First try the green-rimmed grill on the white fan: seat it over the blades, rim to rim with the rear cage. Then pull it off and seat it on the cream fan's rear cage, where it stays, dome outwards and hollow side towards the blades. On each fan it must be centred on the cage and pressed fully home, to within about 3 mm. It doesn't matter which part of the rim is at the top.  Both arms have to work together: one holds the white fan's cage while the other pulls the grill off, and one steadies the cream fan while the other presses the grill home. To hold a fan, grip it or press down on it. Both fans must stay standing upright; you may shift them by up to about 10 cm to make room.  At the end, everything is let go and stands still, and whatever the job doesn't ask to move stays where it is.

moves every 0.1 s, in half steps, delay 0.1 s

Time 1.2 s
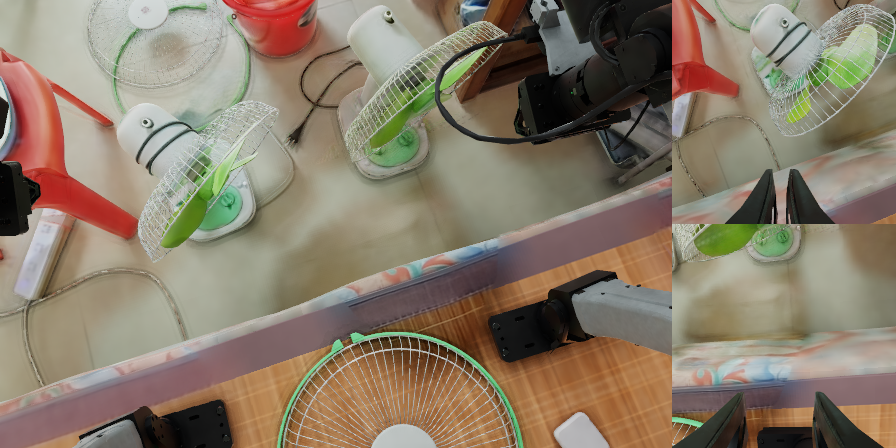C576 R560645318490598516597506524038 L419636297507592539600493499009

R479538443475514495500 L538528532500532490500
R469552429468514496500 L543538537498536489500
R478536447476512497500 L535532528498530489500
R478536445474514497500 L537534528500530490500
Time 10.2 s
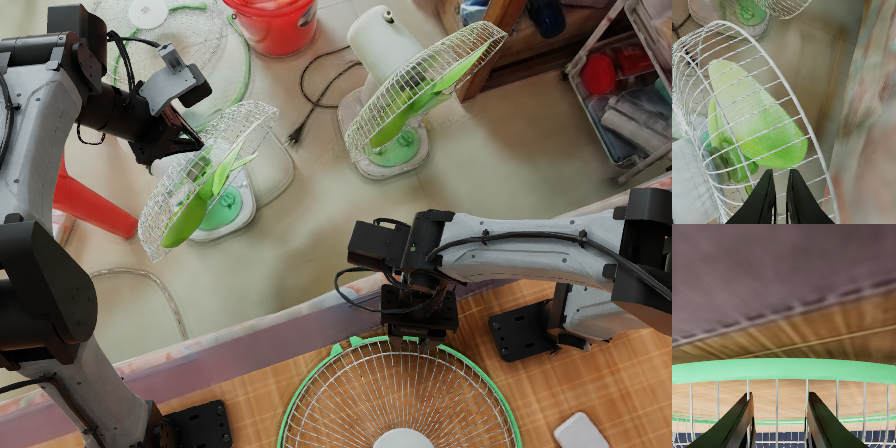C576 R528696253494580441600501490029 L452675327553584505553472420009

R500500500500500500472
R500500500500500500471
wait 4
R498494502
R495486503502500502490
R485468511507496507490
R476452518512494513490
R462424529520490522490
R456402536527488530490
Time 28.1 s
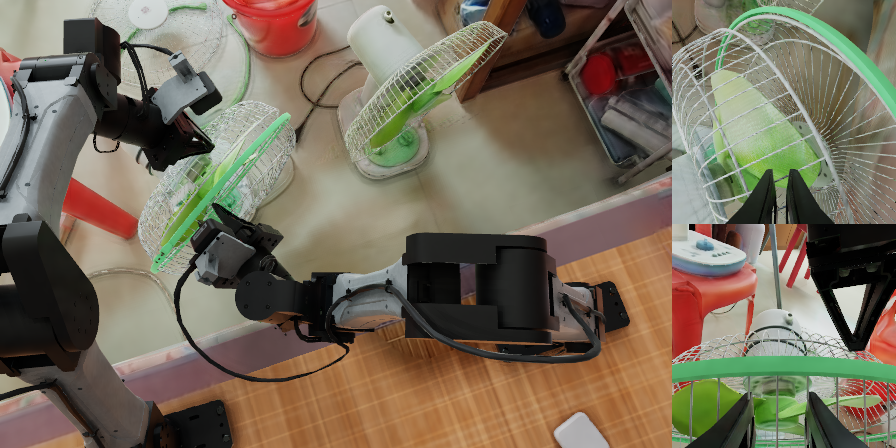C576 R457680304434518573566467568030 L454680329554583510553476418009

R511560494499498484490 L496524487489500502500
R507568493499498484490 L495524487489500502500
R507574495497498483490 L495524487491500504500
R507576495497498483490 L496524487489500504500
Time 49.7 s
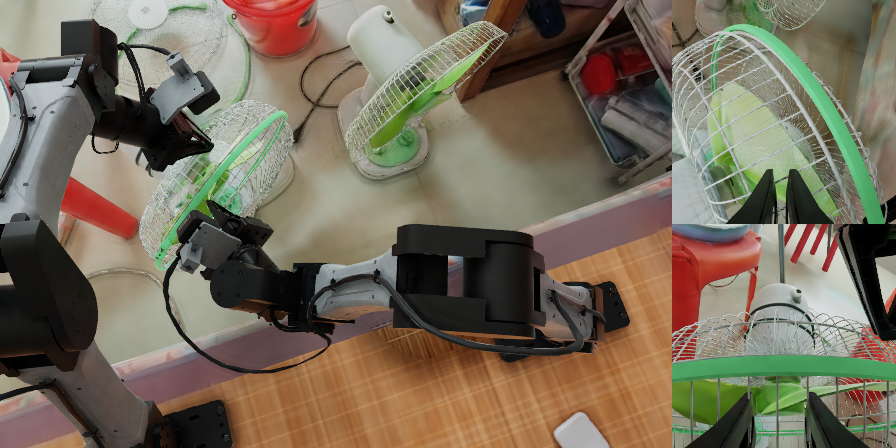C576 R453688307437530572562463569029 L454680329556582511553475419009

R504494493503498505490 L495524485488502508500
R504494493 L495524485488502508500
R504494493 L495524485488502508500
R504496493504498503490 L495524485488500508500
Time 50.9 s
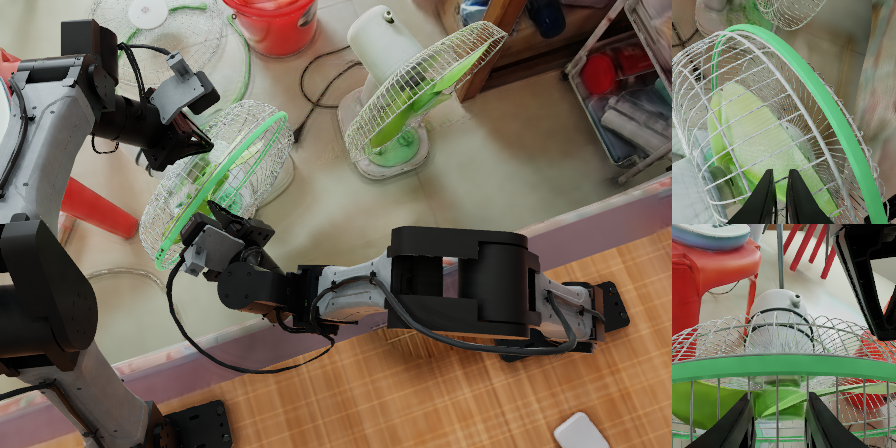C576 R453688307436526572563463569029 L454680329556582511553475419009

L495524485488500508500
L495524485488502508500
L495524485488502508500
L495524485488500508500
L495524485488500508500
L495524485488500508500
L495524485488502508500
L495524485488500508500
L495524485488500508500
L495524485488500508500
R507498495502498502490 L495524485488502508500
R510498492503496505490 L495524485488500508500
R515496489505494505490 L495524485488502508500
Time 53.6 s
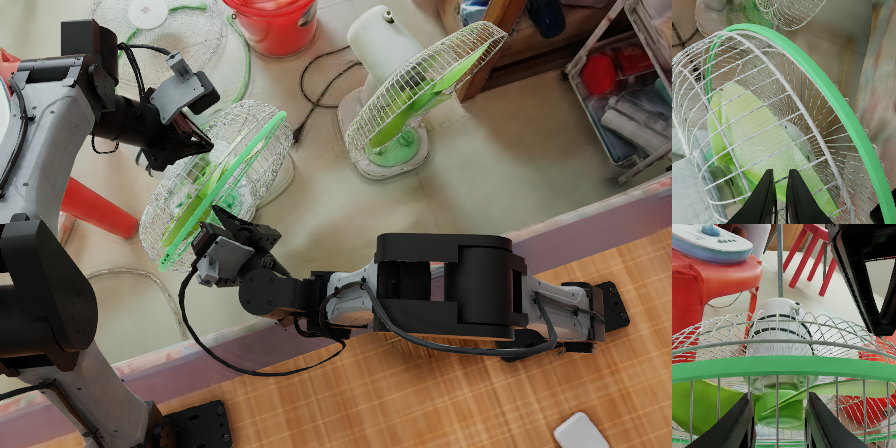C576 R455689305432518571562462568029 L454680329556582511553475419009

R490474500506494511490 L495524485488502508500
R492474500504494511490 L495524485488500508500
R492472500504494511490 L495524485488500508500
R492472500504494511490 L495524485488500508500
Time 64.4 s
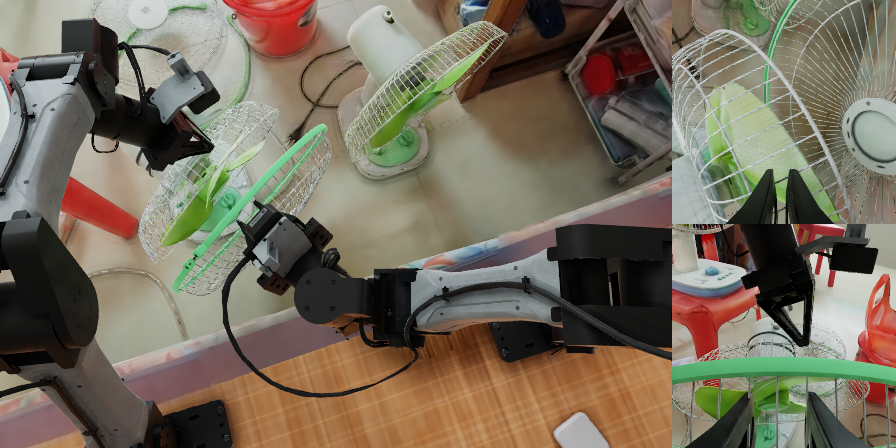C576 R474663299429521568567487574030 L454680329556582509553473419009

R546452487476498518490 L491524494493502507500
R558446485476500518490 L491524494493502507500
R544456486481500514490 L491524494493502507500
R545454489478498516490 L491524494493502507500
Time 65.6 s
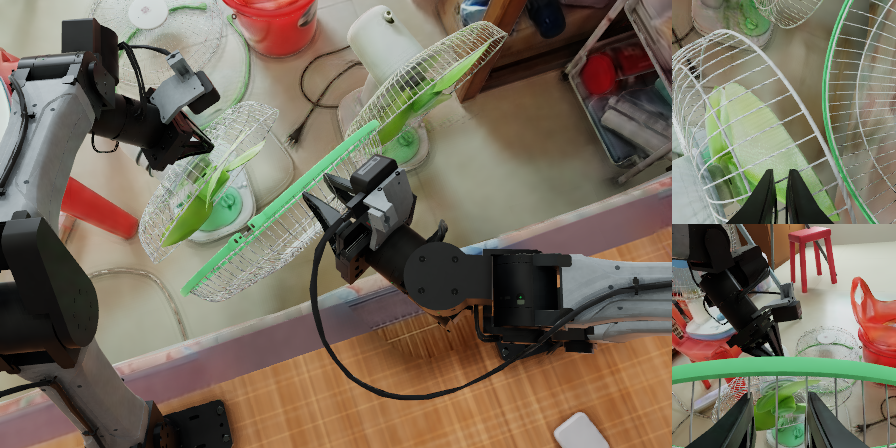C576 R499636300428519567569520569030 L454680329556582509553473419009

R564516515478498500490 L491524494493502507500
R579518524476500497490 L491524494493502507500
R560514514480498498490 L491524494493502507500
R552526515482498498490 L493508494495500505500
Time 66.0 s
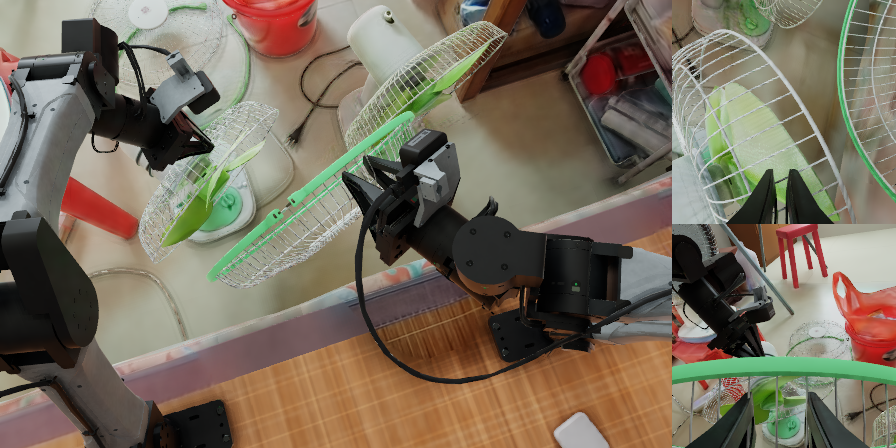C576 R508636305430523568572523566030 L454680329556582509553473419009

R549542522483496494490 L496492497497500504500
R559552532481498494490 L500478500500500500500
R545536519485498495490 L500478500
R534536515489494496490 L520470510502496502500
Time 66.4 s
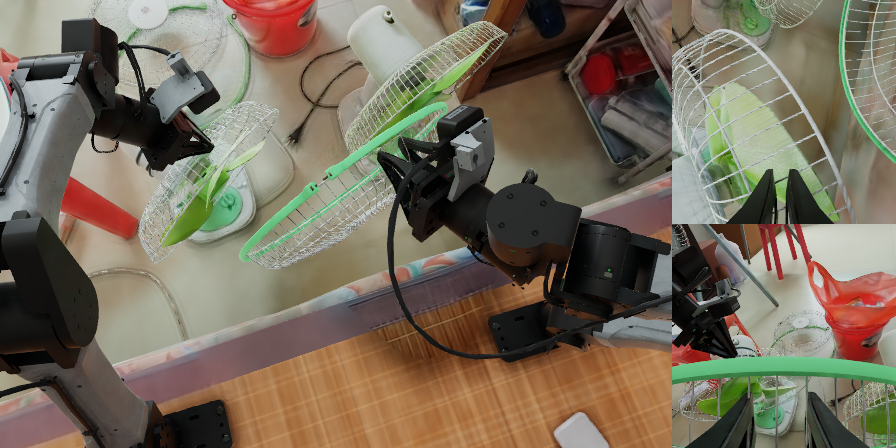C576 R518640312435529570576524560030 L454680328556583509553473419009

R529542518491492496490 L543460521504494503500
R540552535491494496490 L561452531507492504500
R530536522495494497490 L555452529510494500500
R521530518496490499490 L557450540515490497500
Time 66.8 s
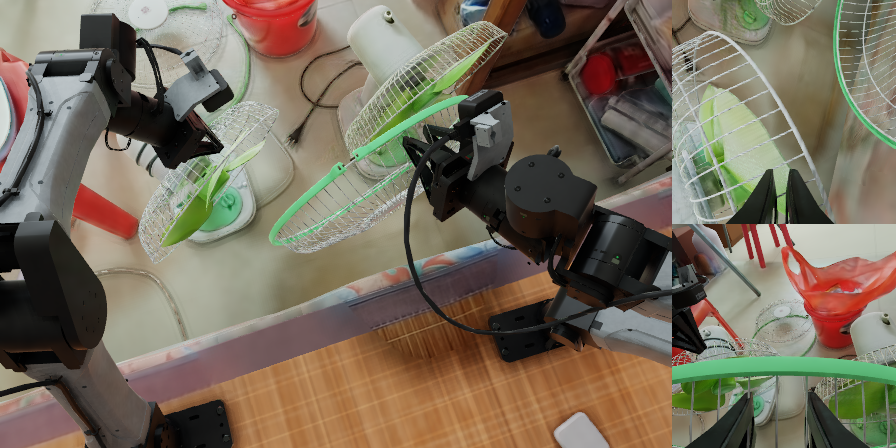C576 R526647319440535572580522556030 L459680328552585507555472421009

R516528520498488502490 L561446551521486498500
R528536534497490504490 L575442562525484497500
R518524522499492504490 L564440556526490495500
R510522520501488504490 L566436558527488495500
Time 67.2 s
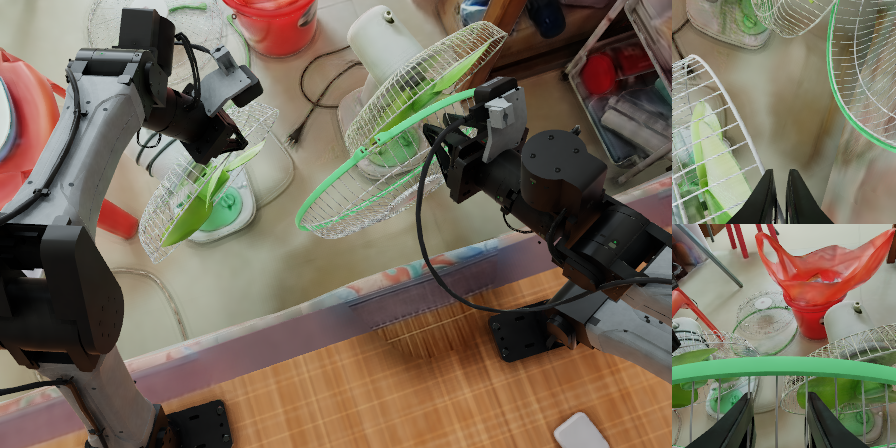C576 R534655326444539573583520552030 L468681330549587508559474424009

R507520524503484507490 L569432563529486496500
R520530541505488507490 L578430571531484496500
R513520529505490505490 L567428562530488492500
R505516524507484507490 L571430563530488492500
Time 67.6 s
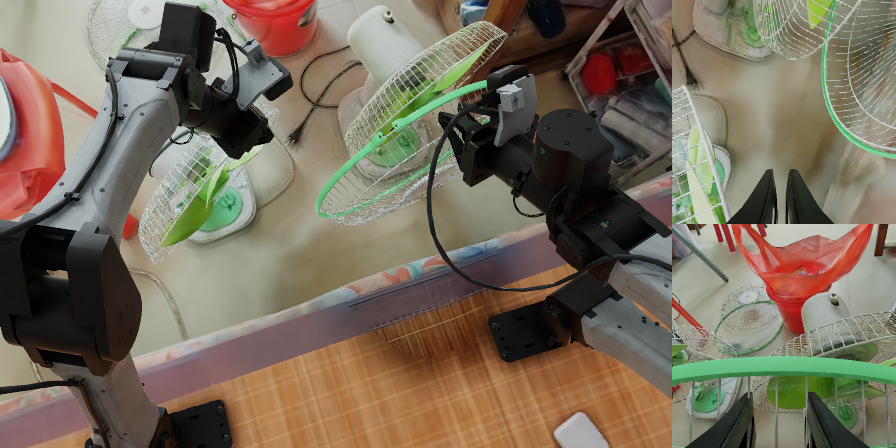C576 R540662333447542574584519550030 L477680333546588513563478426009

R505510527508482510490 L573436562528486491500
R520522543508486512490 L582434568530484492500
R511514529506486509490 L572440559528488491500
R506514522510482512490 L574446558526488491500
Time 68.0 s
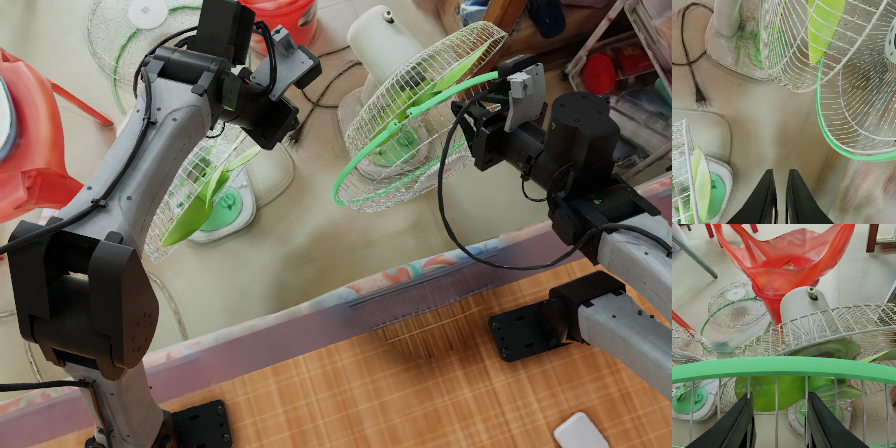C576 R546669340448543574585518549030 L487678337543588520568483428009

R507510524514480513490 L576446560526486491500
R520522535513480515490 L587444566528484491500
R512512521510482512490 L572442557529488489500
R511508515516478513490 L577440552529488489500
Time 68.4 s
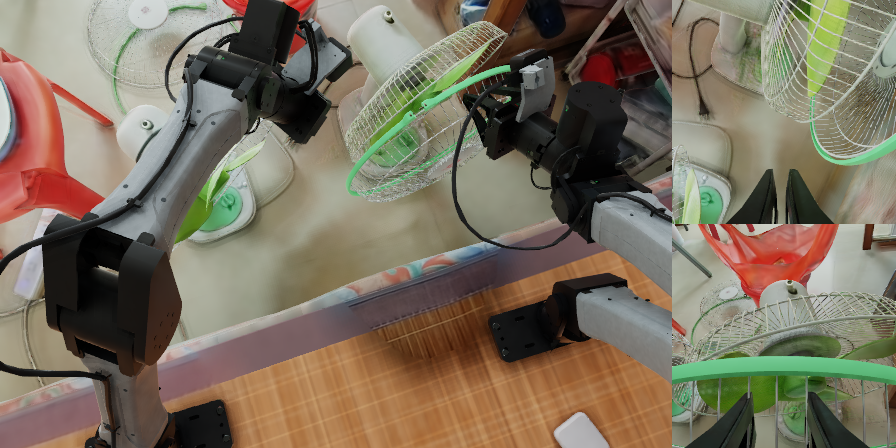C576 R553676347447542573584519550030 L496678340540588526572488432009

R516504511521474517490 L579440555529486489500
R529522516521474518490 L590438561531484488500
R517514506515478515490 L575440554529488487500
R491492496518476514490 L576440548529488487500
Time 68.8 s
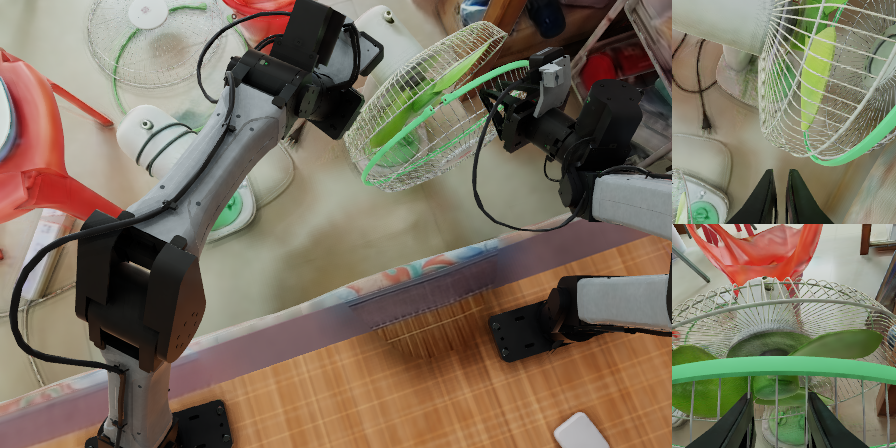C576 R561683352444538574583521552030 L506678343536587533576493435009

R473470493518476512490 L570438549529486487500
R475476493514478511490 L573436551529486486500
R481490492506482511490 L570438547527488485500
R483494493502484511490 L565438542526490485500
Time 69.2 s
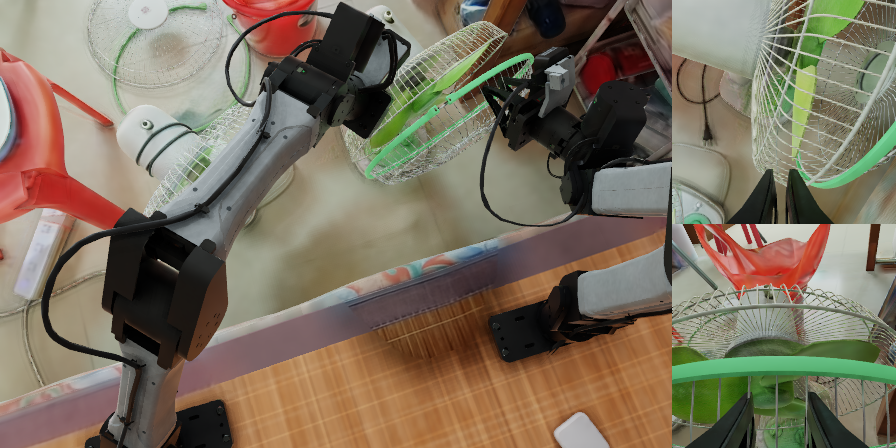C576 R560682354440531573580518558030 L514678345533586540579498439009

R485490493502486511490 L549436540524492484500
R485486491502486509490 L543438539524494484500
R485484491502488509490 L539440538524496484500
R485486491500488508490 L544444535524496484500
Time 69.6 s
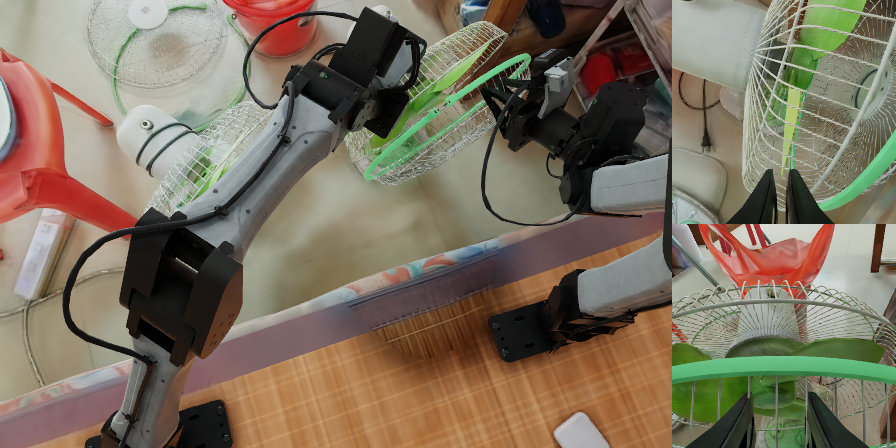C576 R560683354438530573579518559030 L518678347531585544582500443009

R485488491500488508490 L548444534522498484500
R487488493500490508490 L549444532522498484500
R491492494499492506490 L548442534522498482500
R495494497499496506490 L540440533522500484500
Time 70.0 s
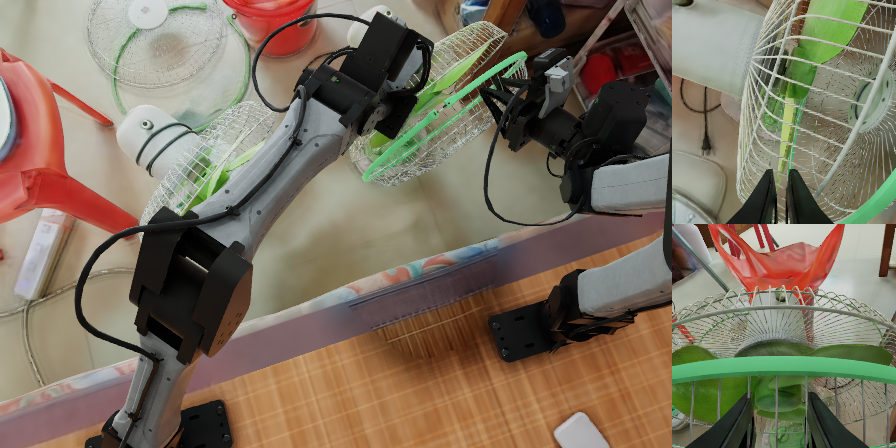C576 R559682353435528570575519563030 L521680347529584546583501444009

R496498497 L536438532520500484500
L533436531520500484500
L531436531520502482500
L531436529520502484500
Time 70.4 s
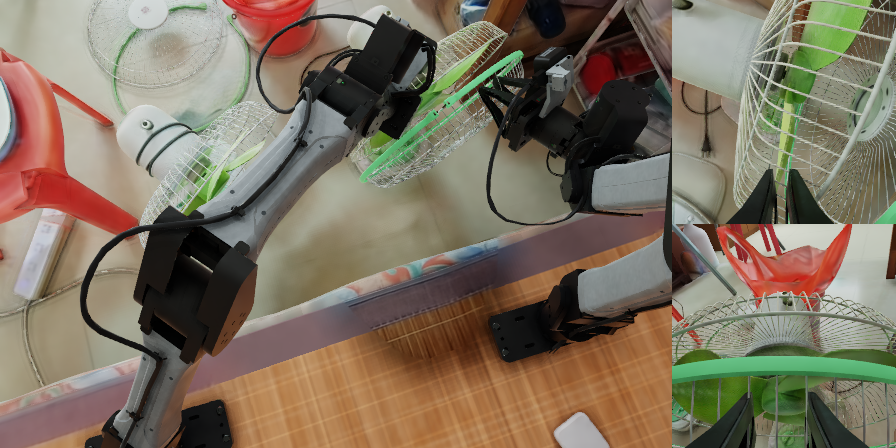C576 R558681353433527570574520564030 L522680348529584547583502445009

L531438527518502483500
L528442522515502485500
L521454517513502488500
R500504498 L513474507507502493500
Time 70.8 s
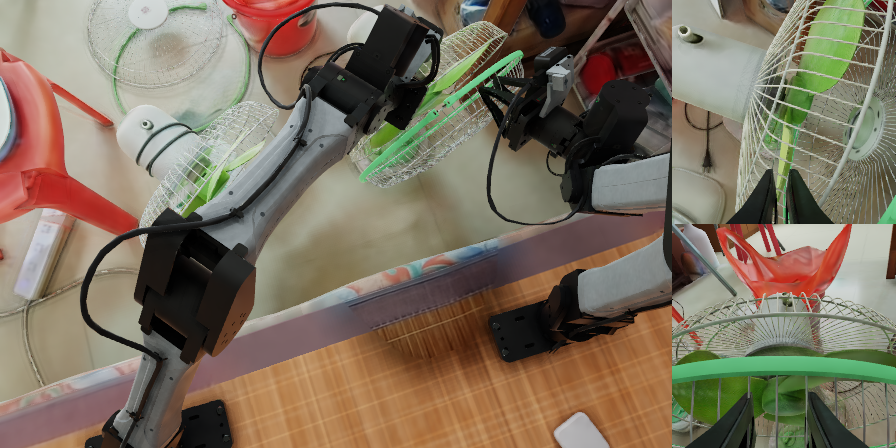C576 R558681353433526570574521564030 L525674351533578553583502445009

R502504498 L506486499
R502504498 L502490498
R500504498 L501490496
R500504498 L498492498
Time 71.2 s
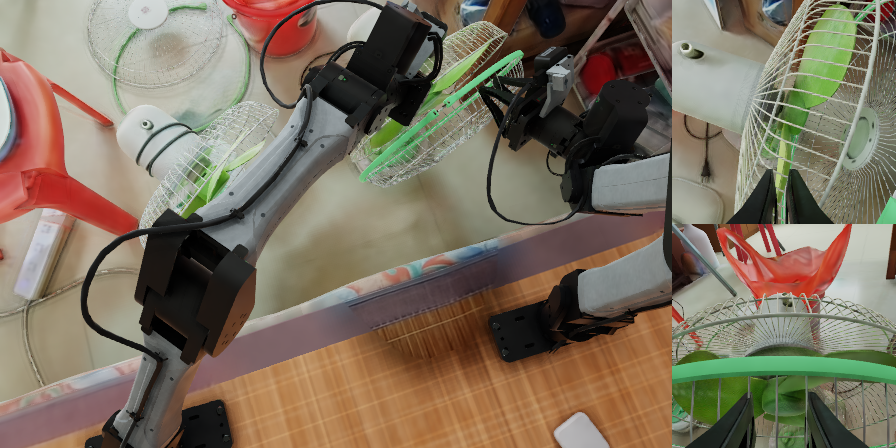C576 R558681353433526570574521564030 L526674351534577553583501445009

R500504498 L498492498
R502504498 L498492498
R502504498 L498492498
R500504498 L498492498
L498492498
L498492498
L498494498
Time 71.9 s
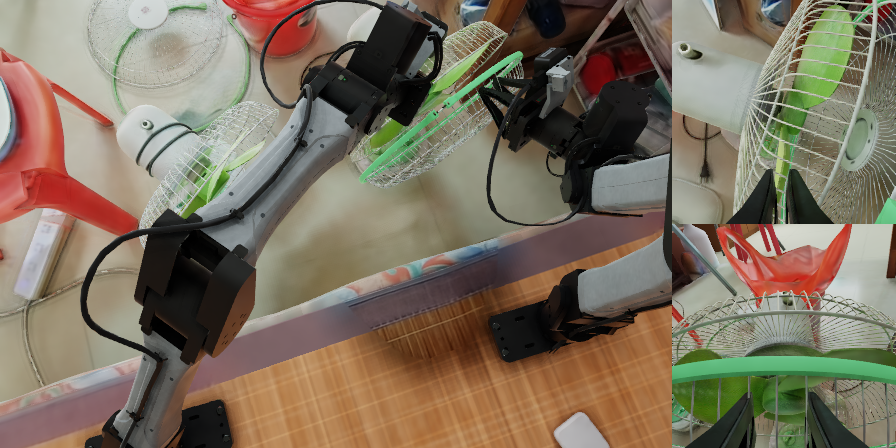C576 R558681353433527570574521563030 L526673351535577553583501444009

hold
L498502498
L498506498
L498508498
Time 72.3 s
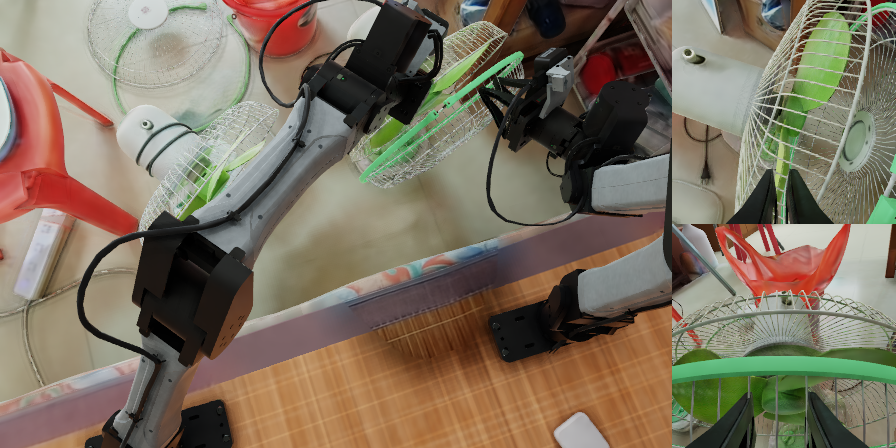C576 R559681353434527570575521563030 L526672351535577554583501444009

L498508498
R504498503 L504516499
R507496507500498500490 L510526500498502502500
R504496509 L510536500
R500494512 L508542502
R494492511 L504544503
R494490511 L501546504
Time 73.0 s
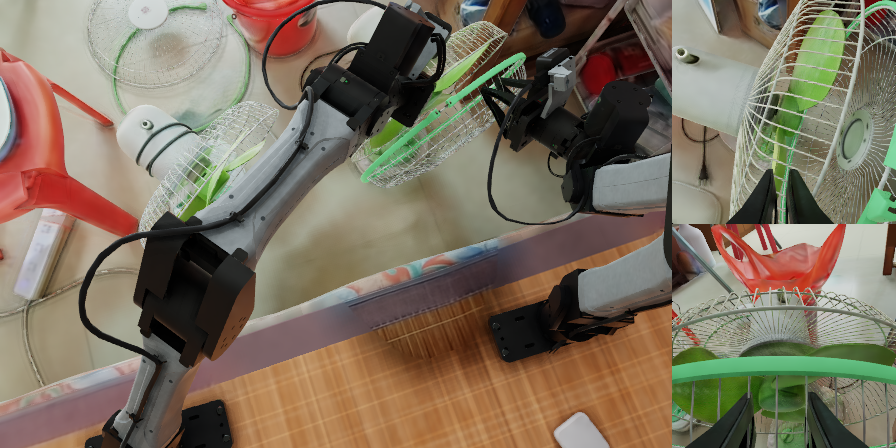C576 R559682353434527570575521562030 L527673351535577553583501444009

R496490509 L503544505
R496492509 L503542505
R496492507 L503542505
R497492505 L501542504
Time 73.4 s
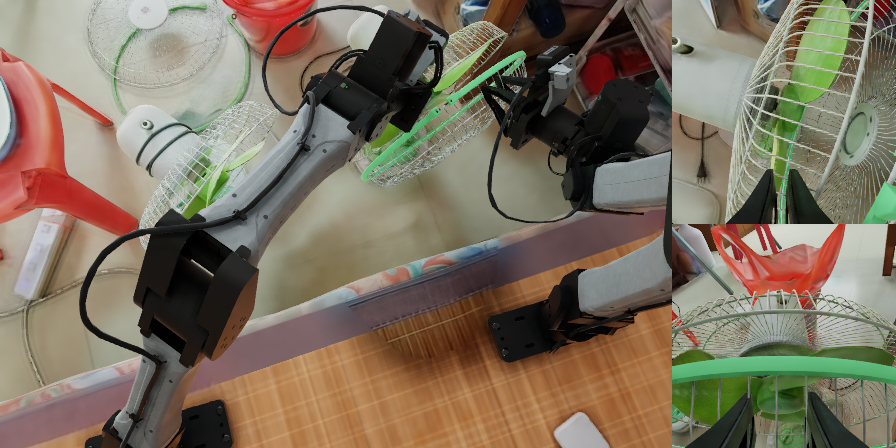C576 R560681354434527570575521562030 L526676350535577553583501444009

R496496501 L501536504
R496498499 L503530505
R496498499 L503526505
R496498499 L503526505
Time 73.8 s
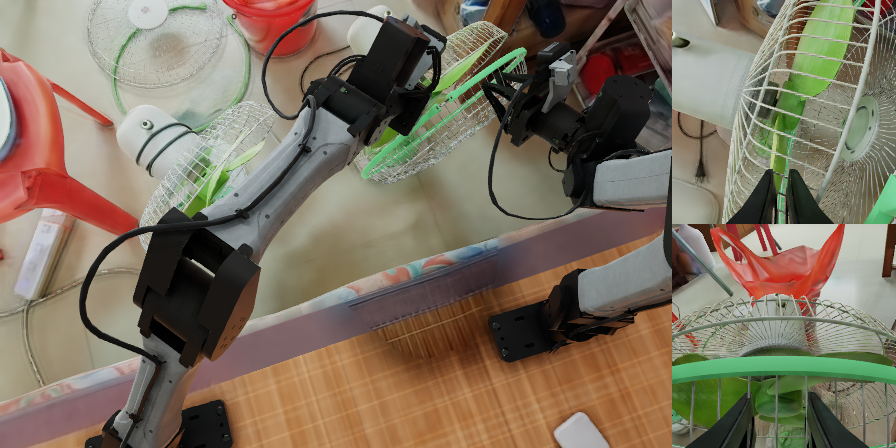C576 R560681355434527570575521562030 L526678350535577553583501444009

L503526505
L503526505
L503526505
L503526505
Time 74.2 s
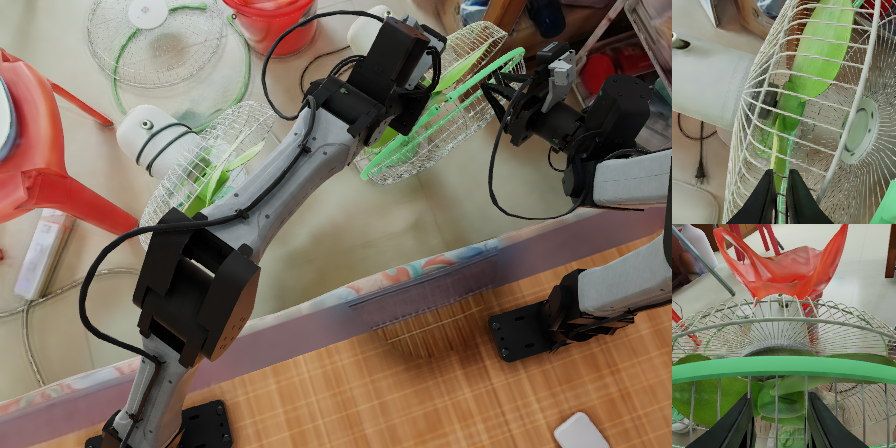C576 R559681355433527570575521563030 L526678350536577554583501444009

L502526502
L500526500
L500526500
L498526500
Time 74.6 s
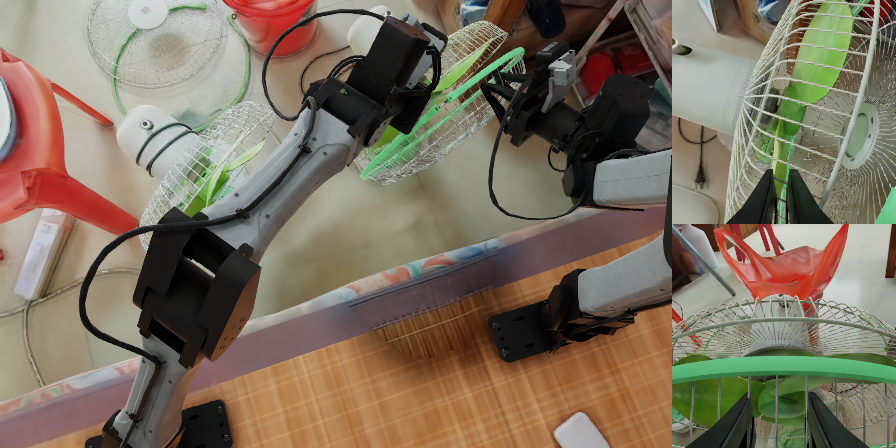C576 R559681355433527569575521563030 L527678351536576554583501444009

L498526498
L498526498
L498526498
L496526497495500503500
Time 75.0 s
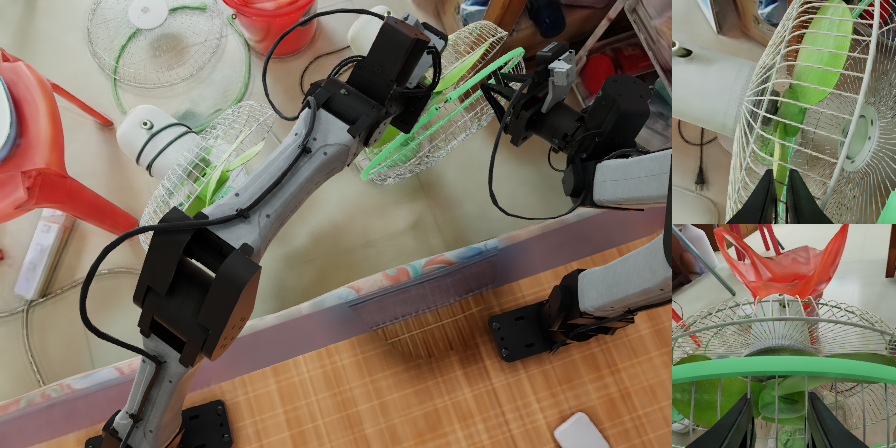C576 R559681355433527569574521563030 L527678351536575555583501444009

L497526495493500503500
L495524493493500503500
L493524493493500505500
L493524493493500505500
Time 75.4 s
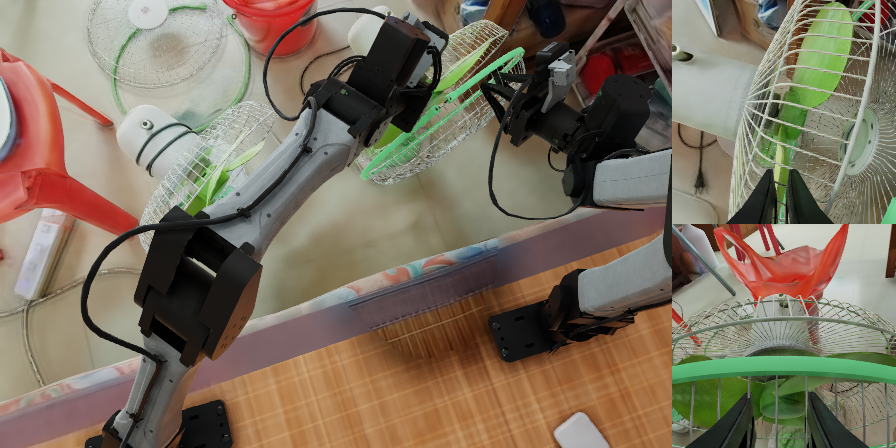C576 R559681355433527569574521563030 L527678352537575555583501444009

R501498504502498500490 L493524493493500505500
R502498509500494500490 L493524493493500505500
R500494512 L493524493493500505500
R495492513 L493524493493500505500
R494498509 L493524493493500505500
R496500507 L493524493493500505500
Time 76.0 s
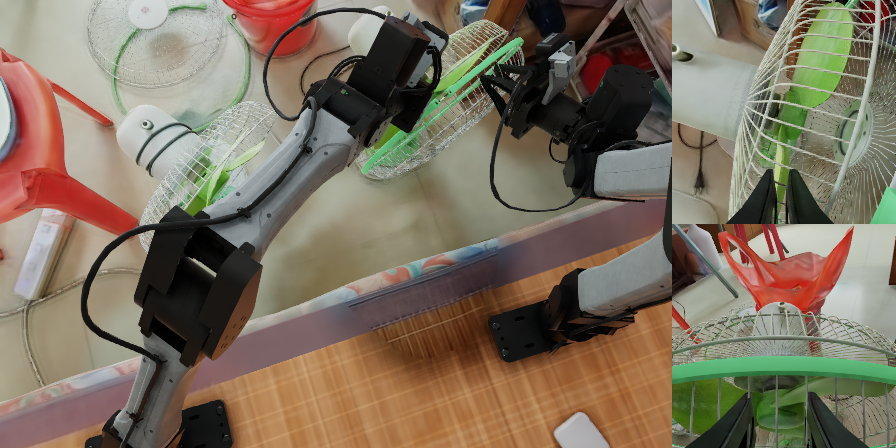C576 R559679357432526568573520566030 L527678352537575555583501444009

R494498509 L494524491493500505500
R494496511 L493524493493500505500
R496492511500502502490 L494524491493500505500
R498490512 L494524491493500505500
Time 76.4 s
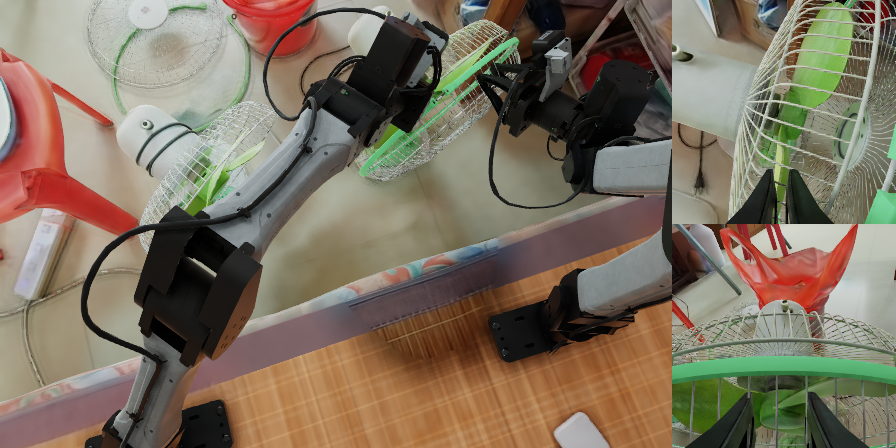C576 R557680358431527567572521566030 L527678352537575555583501444009

R502488513504504503490 L493524493493500505500
R502486513504504503490 L493524493493500505500
R502486513504504503490 L494524491493500505500
R502484511504504503490 L493524493493500505500
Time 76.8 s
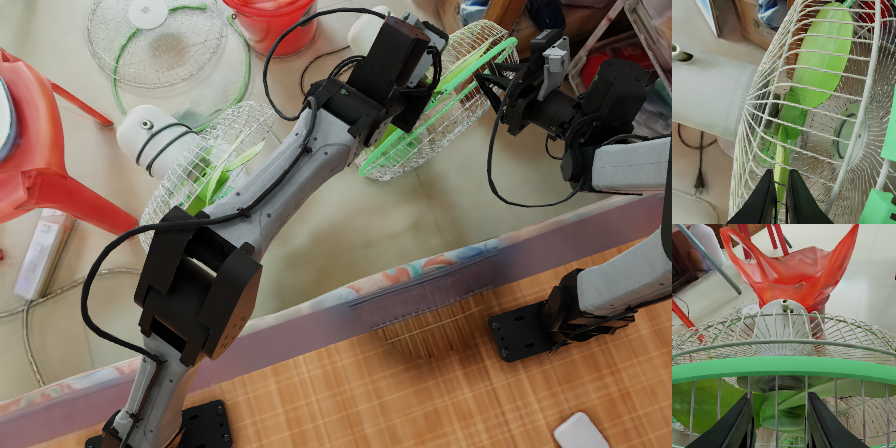C576 R557680358431527567572521566030 L527678352537575555583501444009

R502486511504504503490 L493524493493500505500
R502486511505504503490 L493524493493500505500
R502484511505504503490 L493524493493500505500
R500484508505504503490 L494524491493500505500
R500484508 L494524491493500505500
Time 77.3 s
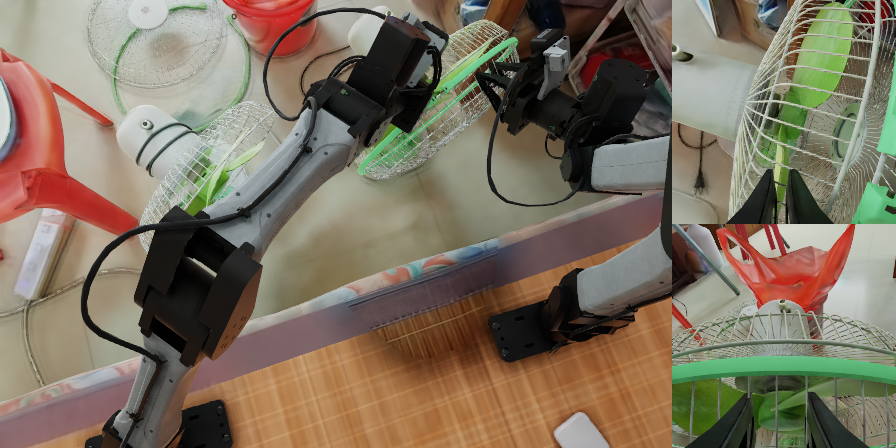C576 R557680359432528568573523565030 L527678352537575555583501444009

R499484506506500501490 L493524493493500505500
R499484504508498500490 L494524491493500505500
R497484504508498500490 L493524493493500505500
R497484504508498500490 L494526491493500505500
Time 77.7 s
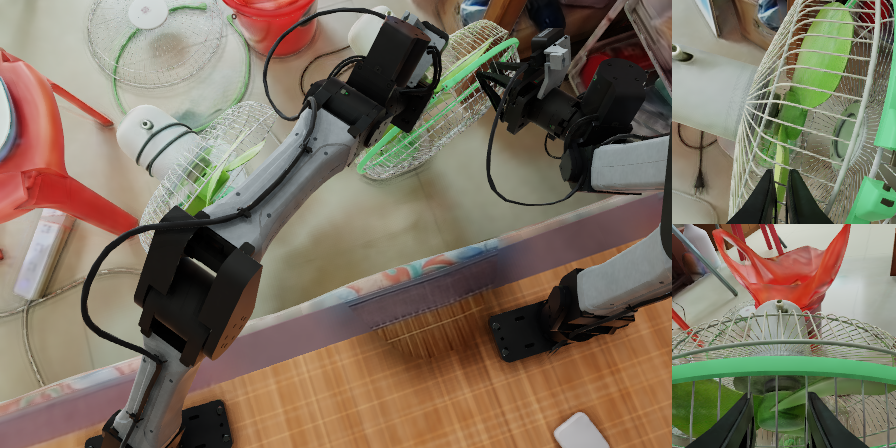C576 R557680359432528568574523564030 L527678352537574556583501444009

R497484504508498500490 L494524491493500505500
R497484504508498500490 L494524491493500505500
R497484504506498499490 L494524491493500505500
R498486502506498501490 L492524490491500504500
R496486501506496501490 L492524488491500504500
R498486502506496501490 L492524488491500504500
R498486502506496501490 L492524490491500504500
R498486502506496501490 L492524490491500504500
R498486502506498501490 L492524488491500504500
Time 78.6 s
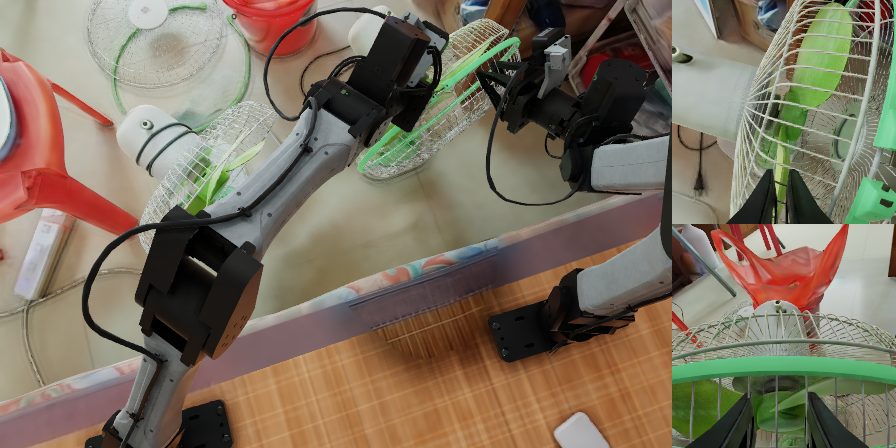C576 R558680359433528569574522563030 L528678352537574556583501444009

R496488501 L490524488491500506500
R496488501 L490524488491500506500
R496488501 L490524488491500506500
R496488501 L490524488491500506500
R496488501 L490522488491500506500
R496490501 L490522488491500506500
R498490502 L491522486491500506500
R496490501 L491522486491500506500
R496490501 L491522486491500506500
R498490502 L491522486491500506500
R498490502 L491522486491500506500
R500488508507494504490 L491522486491500506500
R505488515509492506490 L491522486491500506500
R505490515509492506490 L491522486491500506500
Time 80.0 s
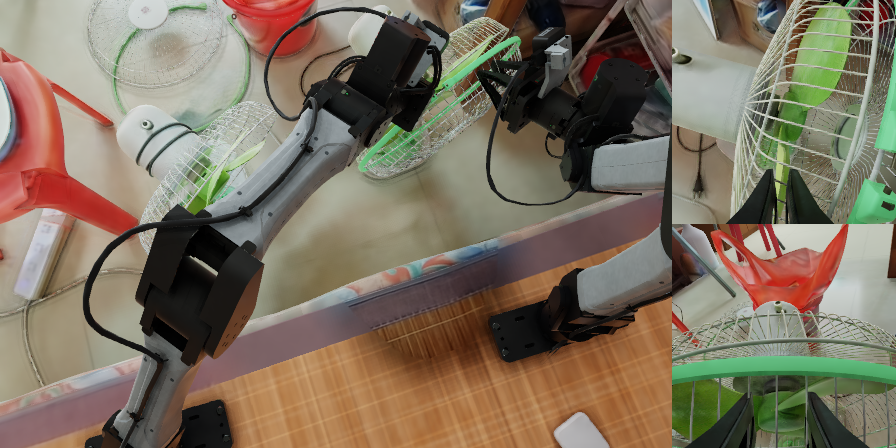C576 R558680359432527569574523564030 L528678352538574556583501444009

R502492513509494504490 L491522486491500506500
R496490507508494502490 L491518486491500506500
R493492505508494502490 L491516486493500505500
R493496505506494501490 L493514486493500505500
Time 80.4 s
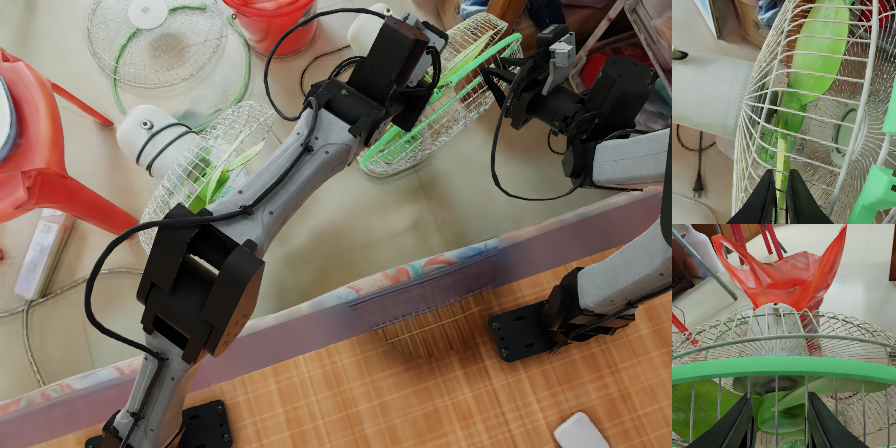C576 R559680361432526568573523564030 L528679353537574556583501444009

R493498505506494501490 L495512487493500505500
R493500505506494501490 L494510489493500505500
R491500504506494501490 L494510489493500503500
R491502504504494501490 L496510489495500503500
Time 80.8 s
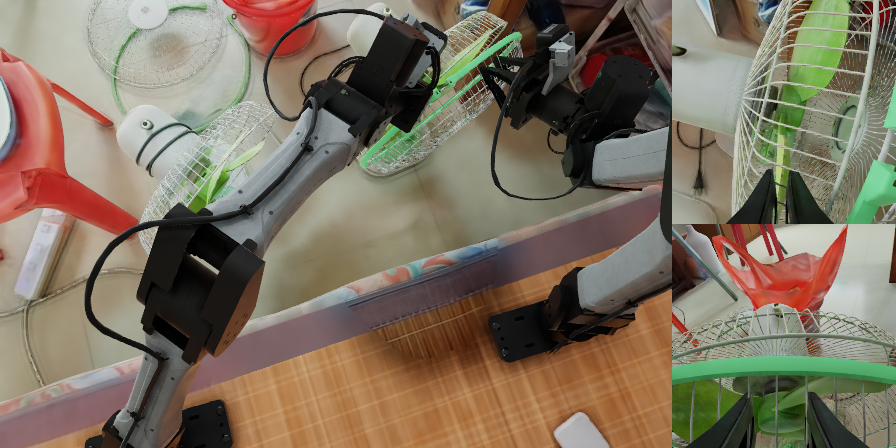C576 R559680361431525568573522565030 L527679352537575555583501444009

R489502502504496501490 L496508489
R487500502 L496510491
R485498503 L496510489
R485498501 L496508491
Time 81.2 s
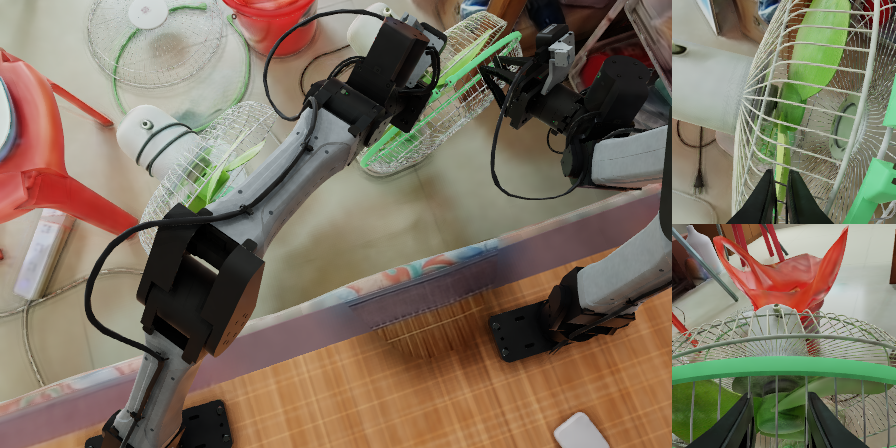C576 R559680361431525568573522565030 L527679352537575555583501444009

R484500501 L496510489
R486500499 L498510489
R490502498500496500490 L498508489
R493502496 L498508489
R493504494 L498508489
R493504494 L498508489
R493504494 L498508489
R493504494 L498508489
R493504494 L498508489
R493504494 L498508489
R493504494 L498508489
R493504494 L498508489
R493504494 L498508489
R493504494 L498508489
R495504495 L498508489
R495504495 L498508489
R495504495 L498508489
R495504495 L498508489
R497502495 L498512489
R500500498 L496516487
R500500498500494500490 L496520487
R502500500502492500490 L495522487
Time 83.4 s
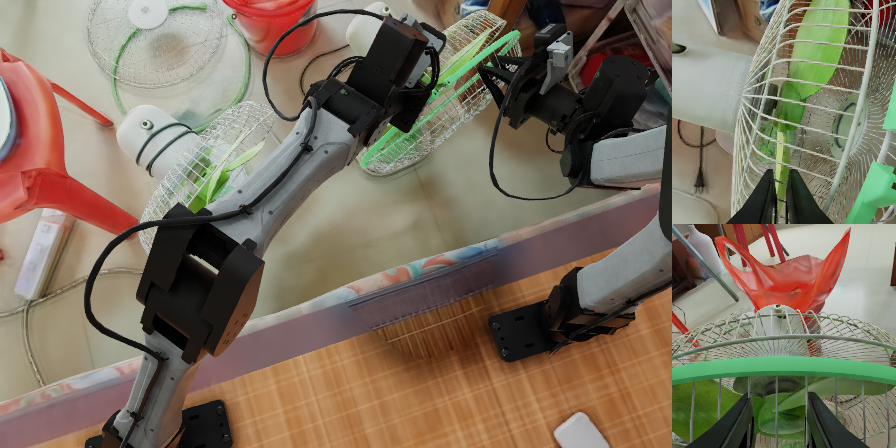C576 R558680361431524568572521566030 L527679352537575556583501444009

R504498503500492500490 L495524487495502503500
R505498507500492500490 L495528487493502503500
R504496509500492500490 L495528487493502505500
R504496511500494500490 L495526485493502505500
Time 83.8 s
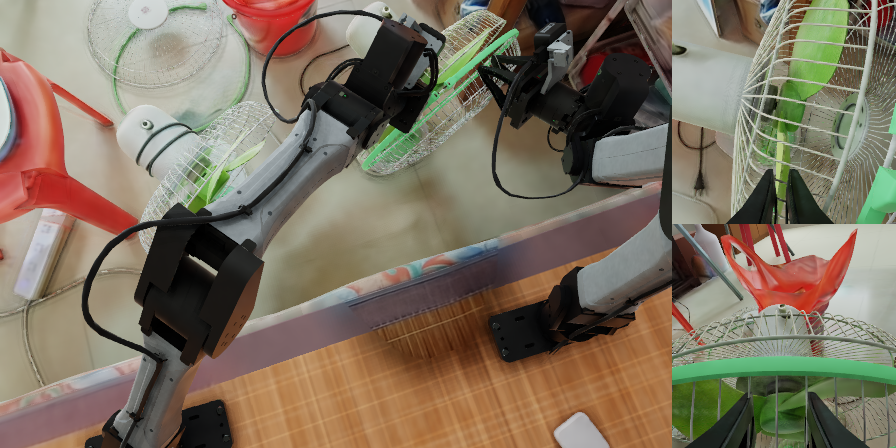C576 R558680361429524566570520568030 L527679352537574556583501444009

R504496511 L495526487493502505500
R504494511 L495524487493502503500
R506492511 L495524487493502503500
R506492511 L496522487493502503500
